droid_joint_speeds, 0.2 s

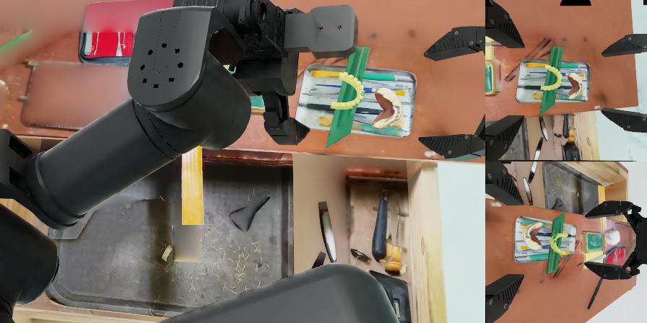R joints 2 -110 57 -126 -48 -16 13, 264 -276 225, 28 60 -75, 91 -42 0, 108. L joints -54 9 -75 -99 -20 58 -83, 326 -143 225, -15 -30 -94, -91 42 1, 108. Camera 152 -46 1047, 14 2 -99, -33 -94 -7

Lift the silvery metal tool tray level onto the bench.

[-0.06, -0.34, 0.21, -0.02, -0.06, -0.35, 0.08, 0.00, -0.23, 0.10, -0.01, -0.19, 0.22, 0.15, -0.06, 0.00]
